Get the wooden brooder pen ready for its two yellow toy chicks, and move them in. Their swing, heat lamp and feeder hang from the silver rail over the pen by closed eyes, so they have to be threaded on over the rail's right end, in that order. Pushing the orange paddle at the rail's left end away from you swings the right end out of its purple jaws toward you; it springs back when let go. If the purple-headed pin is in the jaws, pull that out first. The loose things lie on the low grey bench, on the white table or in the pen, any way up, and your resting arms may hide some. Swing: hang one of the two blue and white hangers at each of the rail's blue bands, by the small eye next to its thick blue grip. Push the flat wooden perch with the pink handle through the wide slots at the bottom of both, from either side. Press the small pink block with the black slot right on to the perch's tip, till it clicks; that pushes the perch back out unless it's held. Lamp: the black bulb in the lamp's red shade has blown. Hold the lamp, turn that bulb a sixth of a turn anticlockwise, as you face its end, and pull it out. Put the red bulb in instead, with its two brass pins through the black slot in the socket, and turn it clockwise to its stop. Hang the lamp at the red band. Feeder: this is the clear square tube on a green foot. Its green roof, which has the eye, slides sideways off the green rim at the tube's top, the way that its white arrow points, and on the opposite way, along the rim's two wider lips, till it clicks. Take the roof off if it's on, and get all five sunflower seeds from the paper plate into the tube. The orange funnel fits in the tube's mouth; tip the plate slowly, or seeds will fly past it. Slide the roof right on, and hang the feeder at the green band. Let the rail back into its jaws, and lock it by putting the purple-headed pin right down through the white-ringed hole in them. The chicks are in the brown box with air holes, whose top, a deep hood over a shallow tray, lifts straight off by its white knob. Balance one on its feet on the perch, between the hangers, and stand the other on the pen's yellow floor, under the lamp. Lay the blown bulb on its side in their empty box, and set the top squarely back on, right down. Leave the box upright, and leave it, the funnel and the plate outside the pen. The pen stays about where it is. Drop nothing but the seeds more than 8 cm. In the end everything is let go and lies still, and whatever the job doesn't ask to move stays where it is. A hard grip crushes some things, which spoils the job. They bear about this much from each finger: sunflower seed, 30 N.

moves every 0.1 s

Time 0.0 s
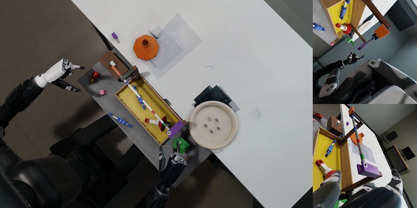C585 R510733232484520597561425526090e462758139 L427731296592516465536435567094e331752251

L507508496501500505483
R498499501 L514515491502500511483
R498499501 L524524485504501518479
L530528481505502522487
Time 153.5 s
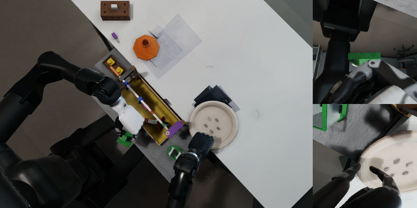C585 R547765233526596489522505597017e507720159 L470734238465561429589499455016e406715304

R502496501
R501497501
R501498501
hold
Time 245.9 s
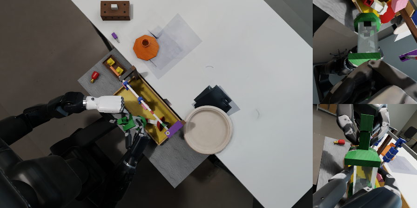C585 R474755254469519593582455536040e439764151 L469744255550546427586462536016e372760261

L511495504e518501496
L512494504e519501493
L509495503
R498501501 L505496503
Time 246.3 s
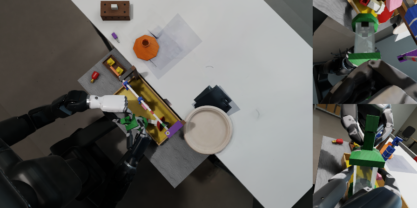C585 R476755253471519594582455535040e439764151 L472744255549546426587464534016e376760260

R496501502 L503497503
R496501501 L503497503
R496501501 L502497503
R496501501 L502498503
R496501501 L502497503
R496501501 L502497503
R496501501 L502498503
R496501501 L502497503
R496501501 L502497503
R496501501 L502497503
R496501501 L502498503
R496501501 L502497503
R499500500 L501498500499499499514
R502500499 L500499498499499499507
L500499499500499499512
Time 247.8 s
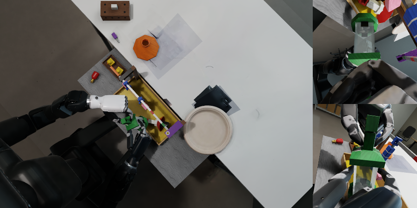C585 R476755253470519594582455535040e440764151 L472744255550546426586463535017e377760259

L500500499500499499509
L500501499500500500506e501501495
hold
hold
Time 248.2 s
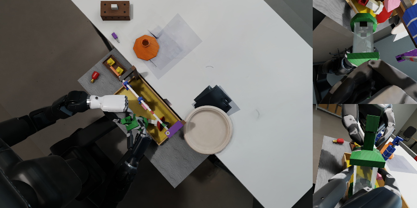C585 R476755253470519593582455536040e440764150 L472743255550545426586463536021e377761258

hold
L499500499500500500512
L499500499500500500512
L499501499500500500507
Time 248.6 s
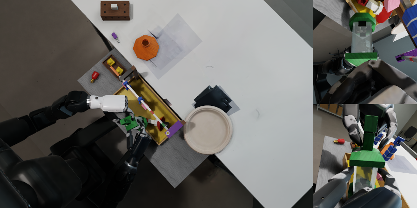C585 R476755253469519593582455537040e440764150 L472743255550545427586463536029e377761258

R502499500
R502499500
R502499500
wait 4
L495498504
L490497508
L488494514
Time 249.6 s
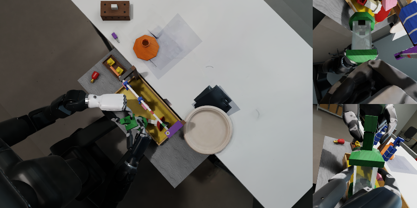C585 R476755253469519593582455537040e440764150 L471742257551545427585462536029e376761259

L488493516
L490494514e499498505
L493496512e501499502
L497497506
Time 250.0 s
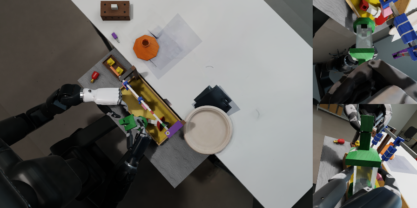C585 R476755253469519593582455537040e440764150 L467740262551546427585463537029e374760261

L499499501
hold
hold
hold
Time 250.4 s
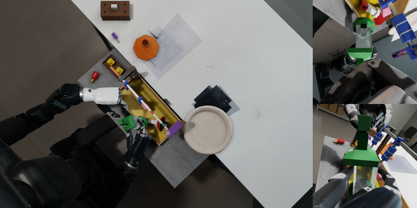C585 R476755253469519593582455537040e440764150 L467740262551546427585463537029e375760261

hold
hold
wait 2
L499506493501501498500
L498512486502501496500
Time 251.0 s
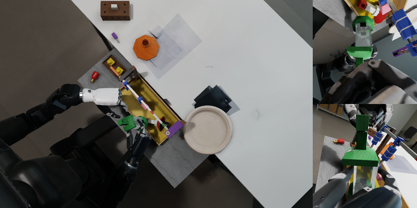C585 R476755253469519593582455537040e440764150 L467740261551546427585459534029e374760260

L501513484501500497500
L504513485
L508508488
L510505489
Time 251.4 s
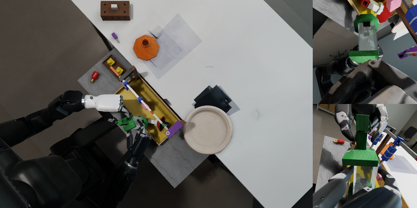C585 R476755253469519593582455537040e440764150 L468744256552545427584458534029e373762255

L511501496
L511498501
L512496506
L512495507
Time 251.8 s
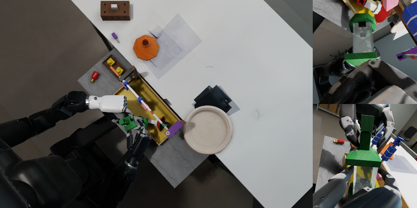C585 R476755253469519593582455536040e440764150 L472744255551545427584458534029e377761255

L512494506
L512494506
L508496505
R496501500 L505497505
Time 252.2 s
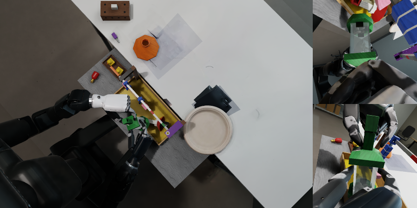C585 R478754253471519594582455535040e440764151 L474743256550545426585459532029e380761257

R495501500 L503498505
R495501500 L503498505
R496501500 L503498505
R496501501 L503498505
R495501501 L503498505
R496501500 L503498505
R496501500 L503498504
R496501500 L503498505
R495500501 L503498505
R495500501 L503498505
R495501501 L503498505
R495500501 L498500502
R496500500 L493501500
R496500500 L490503498
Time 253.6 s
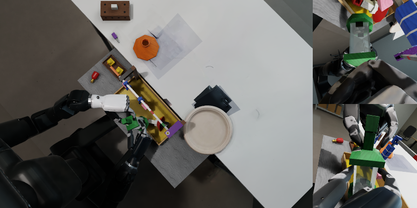C585 R476755253469519593582455536040e440764150 L473743256551545427585459534030e379761256

L489505497
R502499500 L493504498
R505500499 L496503499
R505500499 L498502499
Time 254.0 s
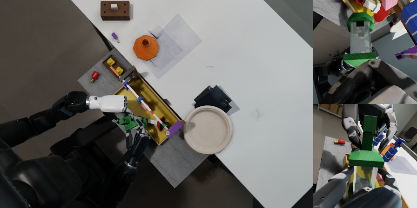C585 R475755253468519593581455537040e440764150 L472744255552544427584459535030e377762254

R503500500 L498501499
R503501500
R502501500
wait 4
L500501500501500500508
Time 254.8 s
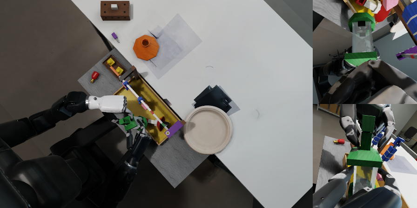C585 R476755253469519593581455537040e440764150 L471744255552545427584458535031e376762254

L499501499501500500508
L498501498500500500510
L498501498500500500508
L499501499500500500506
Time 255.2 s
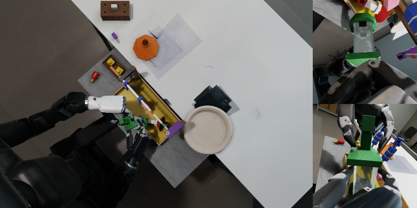C585 R476755253469519593581455537040e440764150 L471744255552545428584458535037e375762254

hold
hold
hold
R509498492501506502490 L497497505
R517497485502511504490 L493493510499500500500
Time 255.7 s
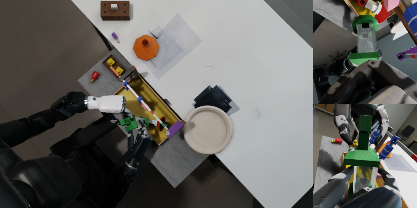C585 R479754252474518595584456532040e438764150 L470744256552545428584458534038e375762255

R527497473503516507490 L489491516
R533499466504520509490 L487490519
R536500463503521509490e471499500 L487489521
R533501466503520509490 L488489520
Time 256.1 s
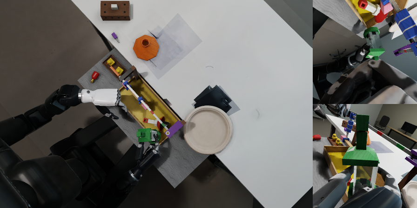C585 R494754238500513599593464504040e430764149 L465740262552544427584458535038e372760260

R534505465505521510490 L491492516
R536508464506523510490 L494494512
R535512465505523508490 L497497506
R531514469506521507490 L499499502
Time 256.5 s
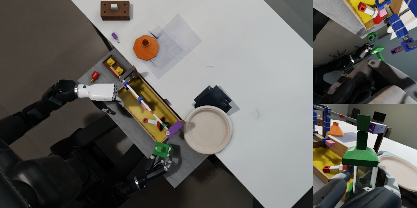C585 R509758222531508595593476471040e423763153 L463738266553545428584458535038e371759263

R528514473507519505490 L500499500
R527513475507517504490
R529514475507518504490e507501510
R534514471507521504490e513501510
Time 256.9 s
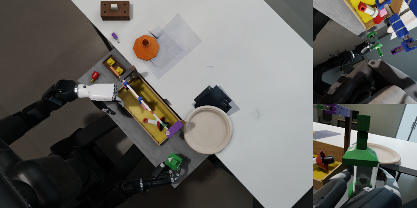C585 R521765209557504582582486444040e423763157 L463738266553545428584458535038e371759263

R527513479505516503490
R519510488504510501490
R509510499503503500490
R505511501e512502491
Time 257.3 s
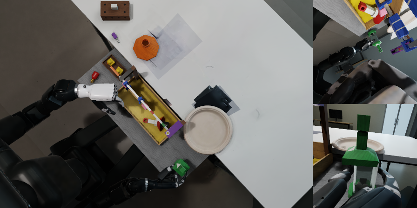C585 R527771204567502574574491433040e426763160 L463738266553545428584458535038e371759264

R503508501e512502486
R503505498
R503501497
hold
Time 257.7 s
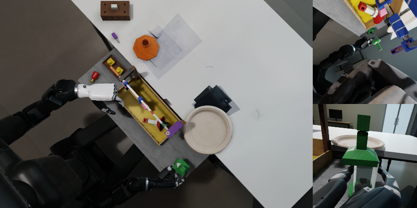C585 R528774204567502574574491433040e428764157 L463738266553545428584458535038e371759264

R501498500500500498514
R501497500500500498507e505501494
R501497501e505501494
R502497499
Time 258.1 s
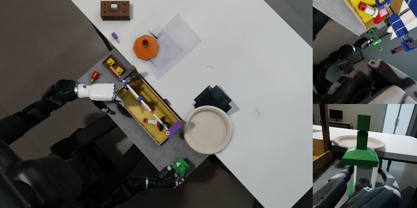C585 R528773204567502574574490433040e429764156 L463738266552545428584458535038e371759264

R501498499
hold
R499499501500500500523
R500500500500500500523
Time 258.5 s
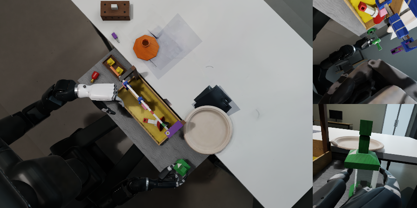C585 R528773204567501574574489433054e429764156 L463738266553545428584458535038e371759264

R500502500500500500512
R500502500
R500502500
R500502500
hold
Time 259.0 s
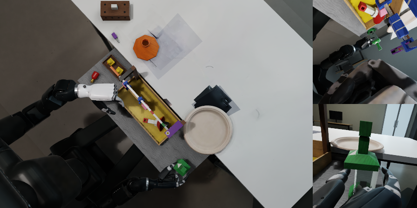C585 R528772204567500574574489433059e429764155 L463738266553545428584458535038e371759264

hold
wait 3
R494500495
R489498490
R485500484
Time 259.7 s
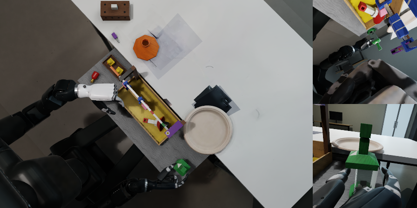C585 R526771202567500574573489433059e428764154 L463738266553545428584458535038e371759264

R483503481e486498478
R482504482e486497476
R484502478
R488501481
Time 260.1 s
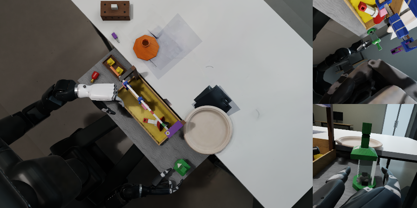C585 R520772196567500574574489433059e423763147 L463738266553545428584458535038e371759264

R489502486
R494501493
R497500497
hold
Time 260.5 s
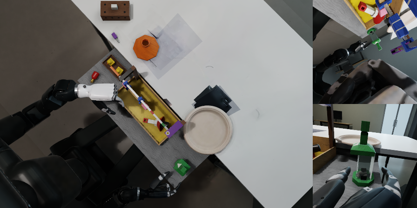C585 R519773193568501574573489433060e420762145 L463738266553545428584458535038e371759264

hold
hold
hold
R501497505505499505505
R503494509509499510505
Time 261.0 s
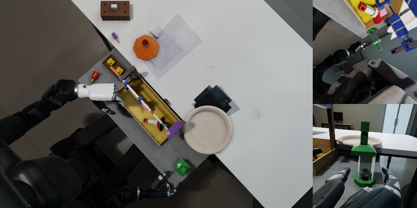C585 R519772194567501574574496433061e421762145 L463738266553545428584458535038e371759264

R506490513512500512507
R507486516514500513506
R509490517509500509500e516503509
R512493517504500504500e522503504
